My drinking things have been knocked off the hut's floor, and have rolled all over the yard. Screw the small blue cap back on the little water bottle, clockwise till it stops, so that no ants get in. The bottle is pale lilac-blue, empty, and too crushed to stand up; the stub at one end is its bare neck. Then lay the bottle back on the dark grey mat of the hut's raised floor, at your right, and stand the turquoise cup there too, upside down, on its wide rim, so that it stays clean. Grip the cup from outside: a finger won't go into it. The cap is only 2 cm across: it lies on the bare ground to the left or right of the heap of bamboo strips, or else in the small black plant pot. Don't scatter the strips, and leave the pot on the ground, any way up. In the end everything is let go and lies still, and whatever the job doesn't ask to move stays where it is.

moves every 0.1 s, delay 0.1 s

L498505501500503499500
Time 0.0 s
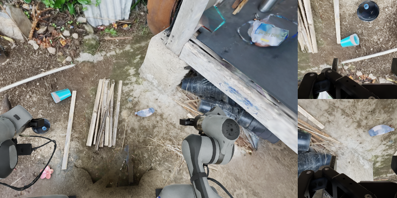C560 R583717347495589545400498493088e579669198 L399709334495586550400499492087e424671185

L497511501501506499500
L493526504503513497492
L490536506504518496492
L484549507506524495485
L482554509508527495490
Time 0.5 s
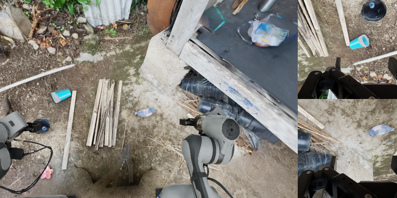C560 R583717347495589545400498493088e579669198 L395723336513584553402503519076e414672186

L482557509510528494484
L482556509511527494491
L481555509513526495484
L480555510514526495491
L482552509514523495486
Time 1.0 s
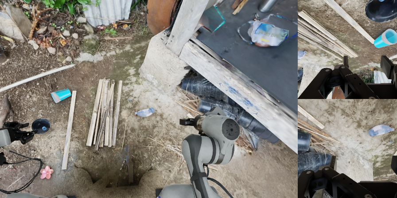C560 R583717347495589545400498493088e579669198 L386752339546570555423502564050e386675193

L482549508514521495493
L486538506512517496491
L488530504510513497500
L492518502506508499500
L496512501503505499500
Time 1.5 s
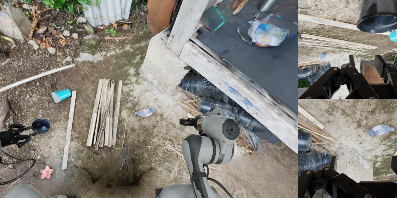C560 R583717347495589545400498493088e579669198 L380771342565556552443491582039e364689201

L499504500
L499502500
hold
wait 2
L503506501
L505512503500500499500
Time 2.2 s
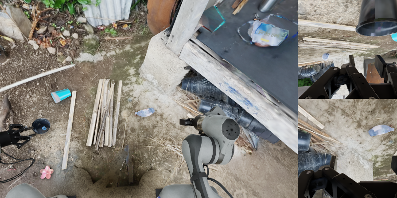C560 R583717347495589545400498493088e579669198 L380772342566555551445491583039e361692203

L510524508501499498500
L513532512
L514533512
L511529511
L506520507500500500460
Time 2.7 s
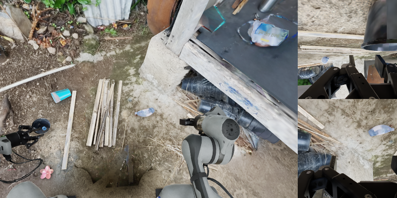C560 R583717347495589545400498493088e579669198 L386785346567553551444492582039e355697208

L503514504500500500460
L501506502501500500464
L499502501500500500474
L499500501500500500483
L499500500500500500493
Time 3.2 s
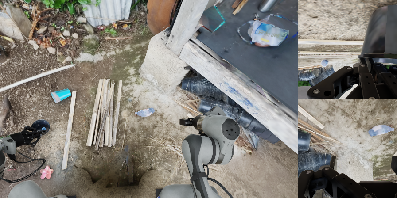C560 R583717347495589545400498493088e579669198 L387790347567553551444491582005e352699211

hold
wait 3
L500493500
L500485500
L495474496495498505497
L489469490489497510497
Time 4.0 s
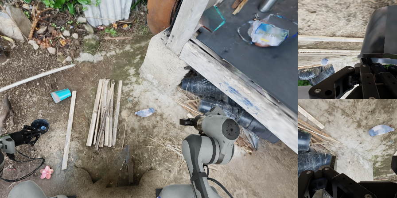C560 R583717347495589545400498493088e579669198 L386786348567554551444491582003e355695211

L484469484482495518497
L482471484479494520497
L481480483479494522497
L480486483479494522497
L480496483480494522497
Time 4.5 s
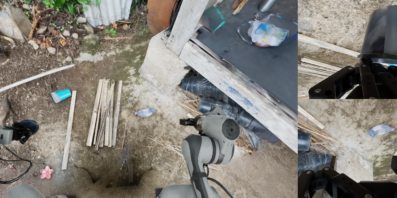C560 R583717347495589545400498493088e579669198 L377773341540585534438497579003e375665217

L481502483480495522497
L480509484480495522497
L479512485479495522497
L479518486479495522497
L479521486479495521497
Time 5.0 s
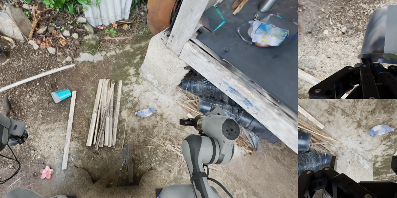C560 R583717347495589545400498493088e579669198 L365778331496600496431500573003e399647241

L479523487479495521497
L480522487479495521497
L482521489478495520497
L483521489477495519497
L485519492477495519497
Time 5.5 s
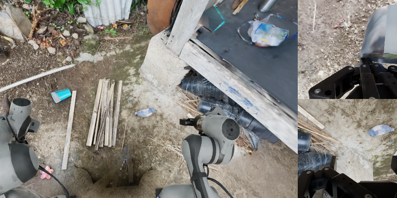C560 R583717347495589545400498493088e579669198 L355789323464583457425501566003e419650278

L487517494477496519497
L493513497477497518497
L495510498477499518497
L498507500479500517497
L500506501481499515497
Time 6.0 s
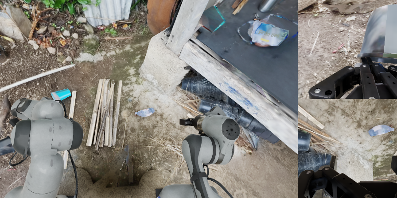C560 R583717347495589545400498493088e579669198 L351795320443542429423502563003e438672308

L500503501487499510497
L500502502492499506497
L500501500497499502497
hold
hold
